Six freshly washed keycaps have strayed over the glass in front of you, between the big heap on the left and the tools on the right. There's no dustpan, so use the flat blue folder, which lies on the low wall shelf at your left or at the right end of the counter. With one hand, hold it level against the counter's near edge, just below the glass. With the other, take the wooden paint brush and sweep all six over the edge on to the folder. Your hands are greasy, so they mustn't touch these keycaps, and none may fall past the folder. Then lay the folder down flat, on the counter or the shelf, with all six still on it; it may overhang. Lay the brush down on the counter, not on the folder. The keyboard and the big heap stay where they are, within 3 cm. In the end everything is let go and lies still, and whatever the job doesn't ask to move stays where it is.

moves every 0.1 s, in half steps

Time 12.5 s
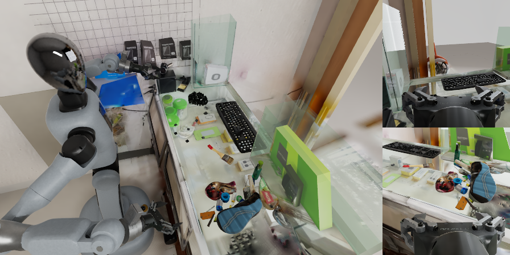C545 R484719347564559550563498422102e347684310 L455680546597524499500499400102e294687543

R497496518499494496500 L502502499501502502500
R492494535497488490500 L504504499
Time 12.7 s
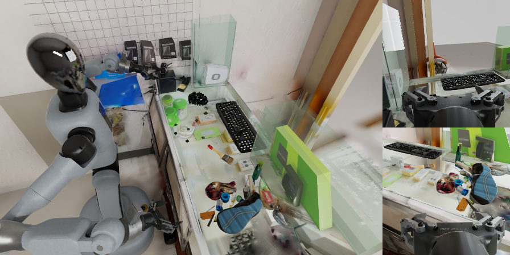C545 R484718349564557551565495424102e346684310 L455680545597525499499500400102e295686544

R483488576493474479500e488486505 L512512498502506506500e503454516
R477484610490462472500e493490504 L516518494504512507500e506438523
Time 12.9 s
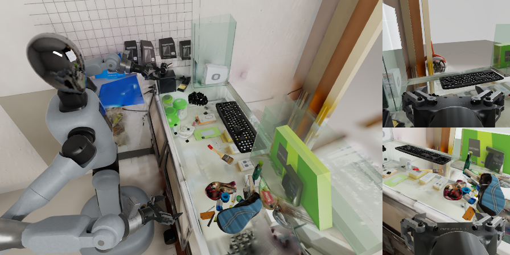C545 R483716354564554555570489429102e345683310 L456681545596526497497500400102e295683545

R468486628487458469500 L521524493506516511500
R468480635489456468500 L526526497507518512500
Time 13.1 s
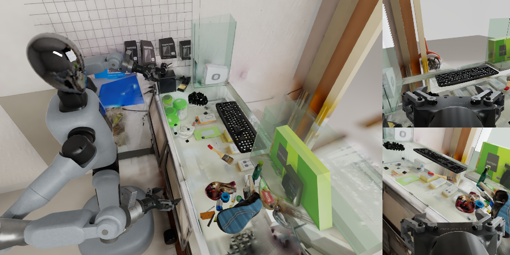C545 R480715370560549563579474445102e346684310 L459684543595531490489503401102e298678549

R468478638490454466500 L532530495507520515500
R470478636489454465500 L533534496508522516500e552456551
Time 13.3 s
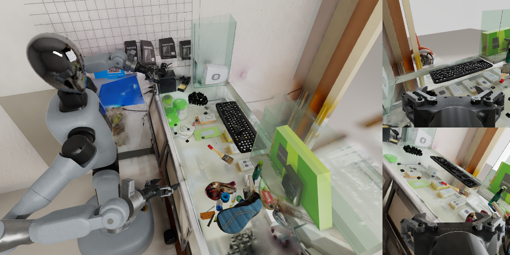C545 R477712384555544571583462459102e348685309 L462687541592536483480505402102e303675555

R468478635489454465500 L533536493508524516500e559460550
R468478638489454465500 L536536496508522516500
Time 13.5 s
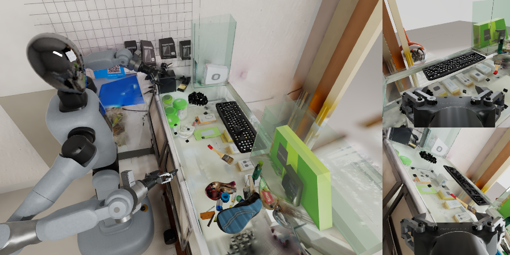C545 R474710397549541577582449475102e354686306 L466691540587543476471506405102e310671560

R464478636488454466500 L536534496508522516500
R458478635488452466500 L535532495508522516500
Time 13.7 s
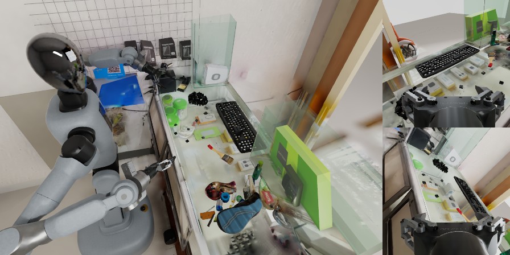C545 R472708407543539581580441487102e360685303 L469694538583547471464507407102e315670564

R456480632489452465500 L536534496508522516500
R453484632490454466500 L536534494508524516500
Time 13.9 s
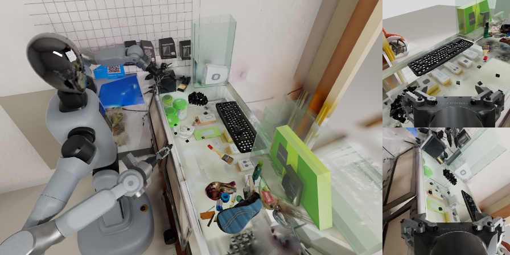C545 R467706424532538587569428506102e377682299 L473699537576555464453508412102e326669569

R447486631493452469500 L536534496508522516500
R442486628497450471500 L537532498508522516500
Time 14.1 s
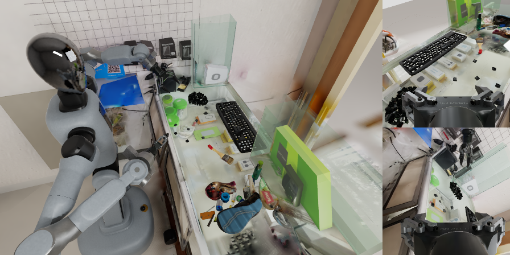C545 R462704438521536591559421518102e393677297 L476703535569560460445508417102e335669572

R442490625500452474500 L537534495508522516500
R443494619500454474500 L537534495508522516500
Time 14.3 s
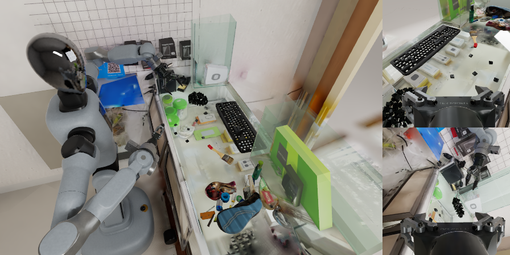C545 R458703447512534593550417525102e407672297 L479705534563564457439508421102e342668574

R439496618500454474500 L535534495508522516500
R437496619500452474500 L537534495508522516500
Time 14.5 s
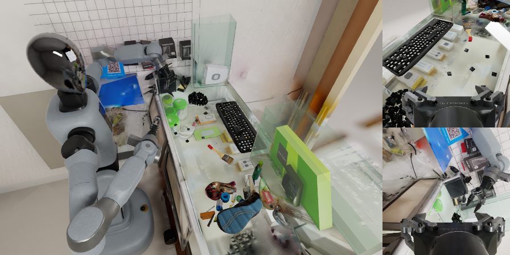C545 R450701463496534594533412533102e430662306 L483710533553571453430506429102e354668576

R434498619500452474500 L536530496507520515500e585470503
R436496617501454473500 L533528496506520513500e578462498
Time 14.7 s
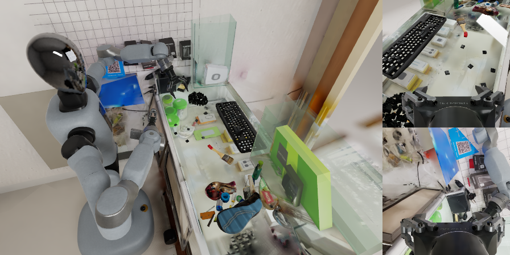C545 R445701472487534593522410536102e444656314 L486712531547574451425504434102e361666576

R436496617501454473500 L527526501507516512500
R437494619501454473500 L524524501506512511500
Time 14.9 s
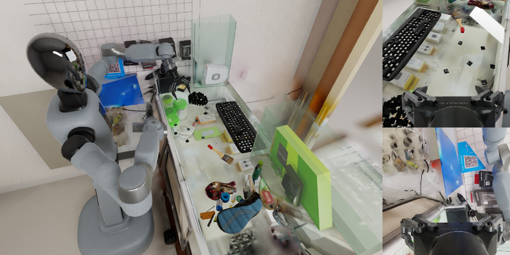C545 R436700487472536589503408539102e460650332 L489716530539578450420502440102e370663575

R446494607501460476500 L518516500504510507500
R454494595501464479500 L517514502505508506500
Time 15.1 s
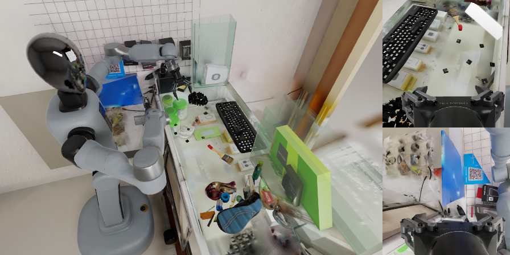C545 R430700497462539584489408538102e468647346 L491717530535579450418500443102e375662574

R471496565501476486500 L510510502504506505500
R486498543501486492500 L507506499e516478494
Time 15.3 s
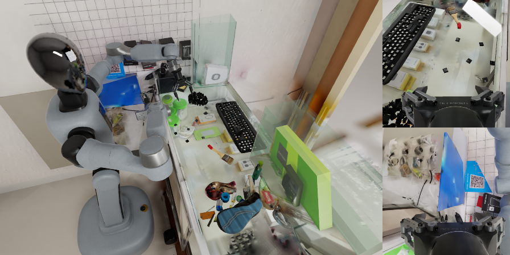C545 R428699502458540582483408536102e471645354 L491718530533580450416500445102e377661574

R495500519499494496500 L504504505e506480498
R499500508 L501502504
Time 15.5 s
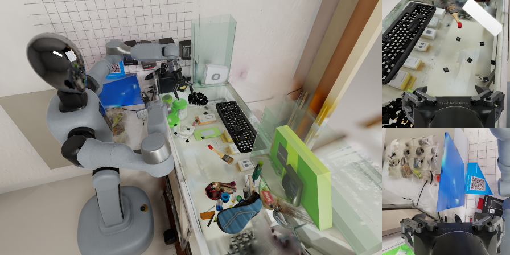C545 R427700505457541580481409536102e472645357 L492718530533580450416500445102e377659574

hold
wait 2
R495504504504502502494
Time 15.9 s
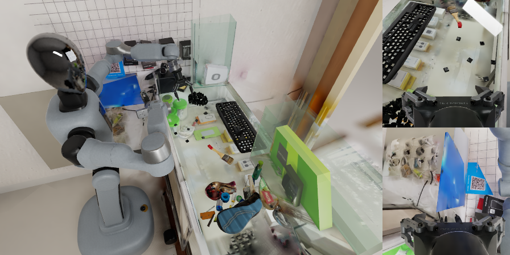C545 R427700505457541580481409536102e472645358 L492719530533580450416500445102e377659574

R488510507508506504494
R465528511515510506481
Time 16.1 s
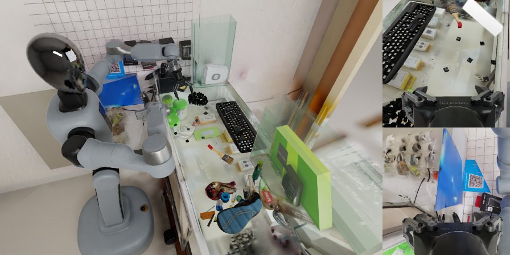C545 R426700507460536584482407532095e473648358 L492719530533580450416500445102e377659574

R452540514520514509484
R438550512521516513474
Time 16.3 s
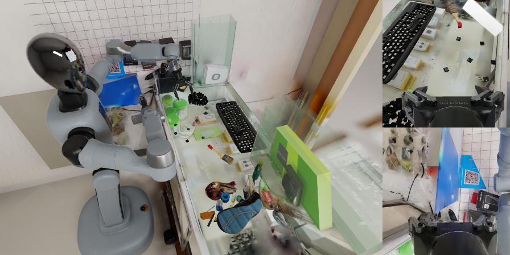C545 R423704509466528590486404525081e474656359 L492719530533580450416500445102e377659574

R435552515524516514482
R429554514524516514473
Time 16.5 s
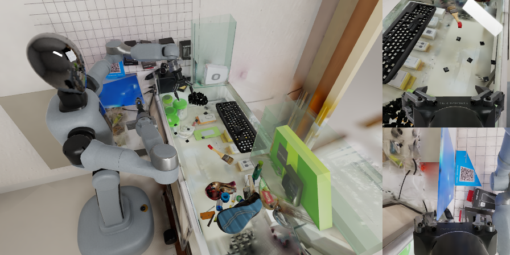C545 R419707511470520593490402518069e476663362 L492719530533580450416500445102e377659574

R430554516524516514481e514592577
R438544520521514513476e509576586
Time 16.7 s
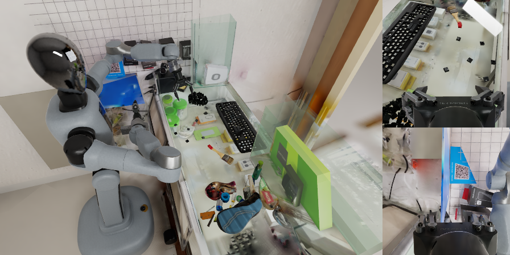C545 R412712514477507597496400506051e477675371 L492718530533580450416500445102e377659574

R449542524516512510485
R466528531509506505491
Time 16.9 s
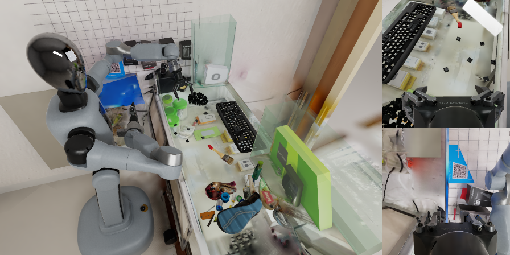C545 R408716516481501598499400501040e478682378 L492718530533580450416500445102e377659574

R474520534e501510567
R488506539e502484566
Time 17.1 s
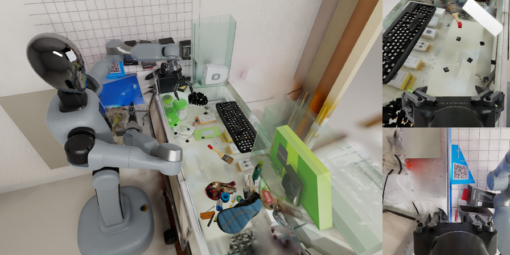C545 R406717520481500598500400501039e477683384 L492718530533580450416500445102e377659574

R489502540
R494500536
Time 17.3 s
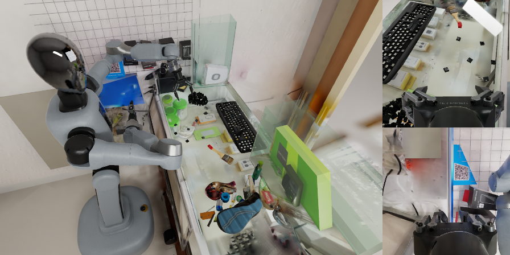C545 R405717524481501598499400500039e477682389 L492718530533580450416500445102e377659574

R495500532
R497502521e498488533
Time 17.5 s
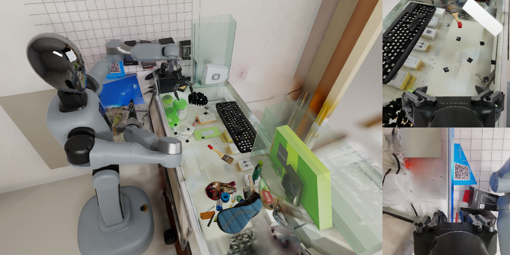C545 R405717527481501598500400500039e477682392 L492718530533580450416500445102e377659574

R497500513e500482528
R497500505
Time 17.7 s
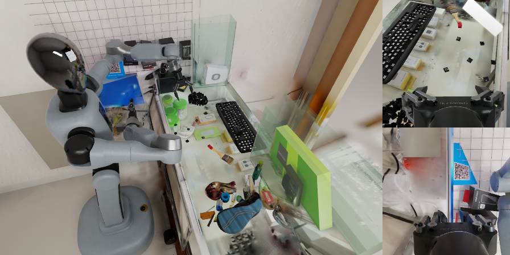C545 R404717528481500598500400500039e477681395 L492718530533580450416500445102e377659574

hold
hold
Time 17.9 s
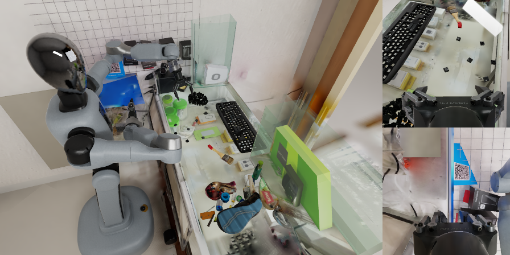C545 R404717528481501598500400500039e477680395 L492718530533580450416500445102e377659574

hold
R500498500
R500496500
R500496500500500500461
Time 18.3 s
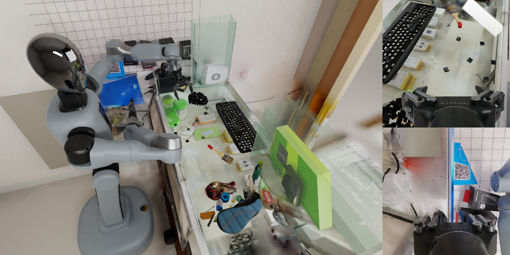C545 R404717528481501598499400501033e477680395 L492718530533580450416500445102e377659574

R499496498501500502461
R499498498501500502474
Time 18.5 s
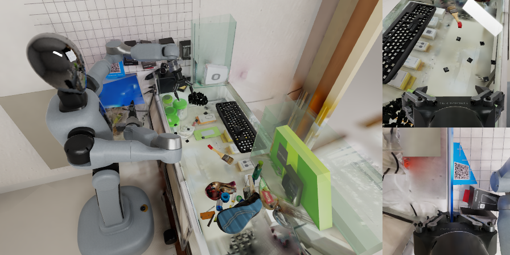C545 R404717528481500598500400500005e477680395 L492718530533580450416500445102e377659574

R499498498500500500493e500494503
Re501492504
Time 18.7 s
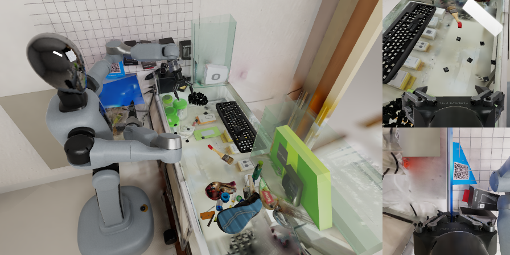C545 R404717528481500598500400500004e477680395 L492718530533580450416500445102e377659574

hold
hold
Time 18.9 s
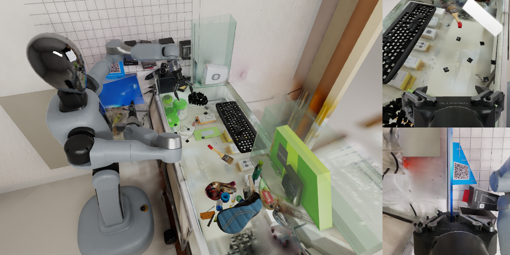C545 R404716528481500598500400500004e477680395 L492718530533580450416500445102e377659574

R499494496
R501486494
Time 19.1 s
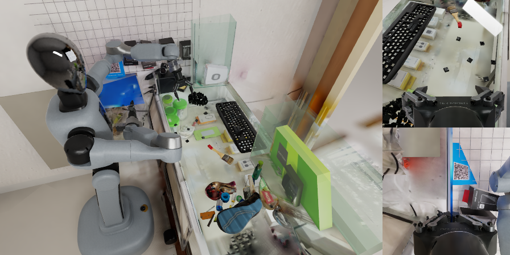C545 R404716528481500598500400500004e477679395 L492718530533580450416500445102e377659574

R511470485 Le502484499
R521454478 Le500480497
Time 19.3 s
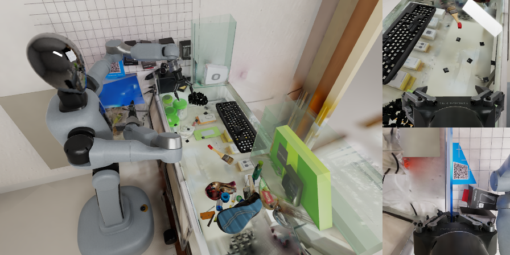C545 R406714526481502598500400502004e478676392 L492718530533580450416500445102e377657574

R552458460
R579470445e505436405
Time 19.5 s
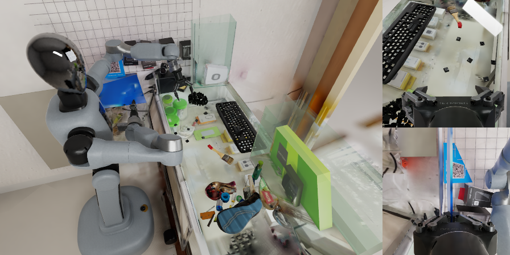C545 R411711521480501598500400501004e479671384 L492718530533580450416500445102e377657573

R606482436e496432394
R606484434502504499496
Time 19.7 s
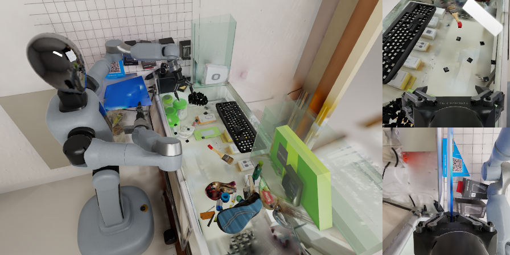C545 R421710515481501598500400501004e478665373 L492719530532580450416500445102e378657573

R606486431 L507502484
R603486430 L516506469499498498500e512482495
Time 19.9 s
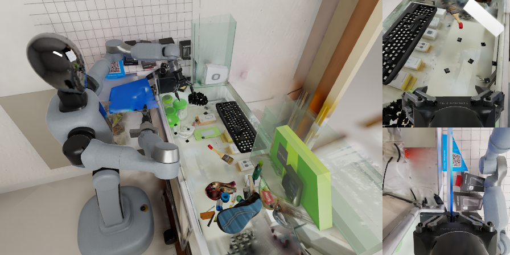C545 R428709509481501598500400501004e477661365 L493718530533580451417500445102e378656573

R594488422 L530514429495496497490e525484492
R584490413502506499496 L542522406495494497490
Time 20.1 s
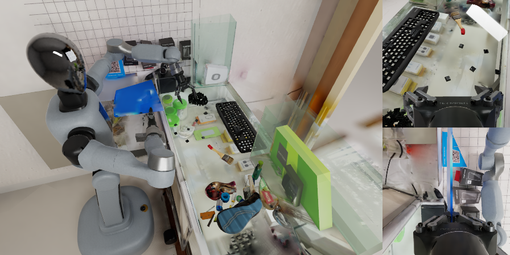C545 R438708501481501598500400501004e473658354 L497719524536579450418501442099e380655573

R564494401 L544528386495494497485
R549496390 L547526381493492495490
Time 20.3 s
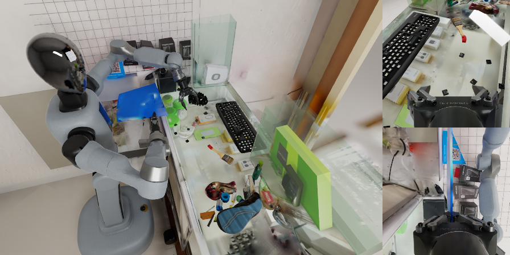C545 R444709491482501598499400501004e468655343 L502722513539577449420501440090e385655571

R541498386e419500380 L547526378492492496486
R541498386e409510383 L549526380492494496491e565490472
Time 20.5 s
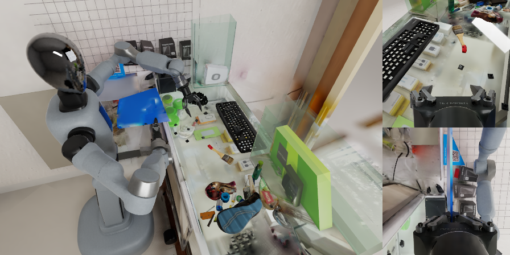C545 R448709479482501598499400501004e460655331 L508724501542575449422501437082e391657570

R539504387501506502496 L548526383492494494487e569484467
R540508392503506500496 L549528387495492494491
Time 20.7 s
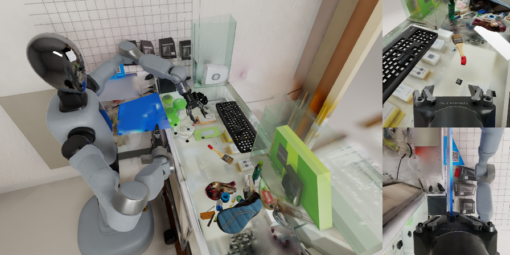C545 R451711464482502598500400502004e448657318 L515727486547571448425501434073e400656565

R533518395503506500496 L548530385493492495486
R533526398503506500496 L548528383493492495490
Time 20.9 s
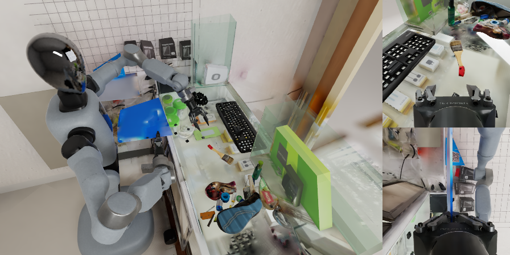C545 R453714454483501599499400501004e440659311 L521730473550569448427501431065e408658561

R527534400 L552524387493492495486e579498442
R526540403 L554524386492492494490e580490434
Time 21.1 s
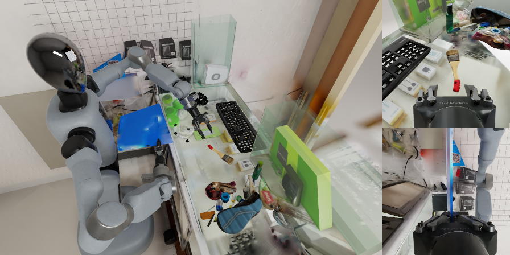C545 R455718443483501599499400501004e433662306 L526732460553566447429500429057e416659555

R523546406 L553532407496492495489
R520548408501506502496 L547542422497494497494
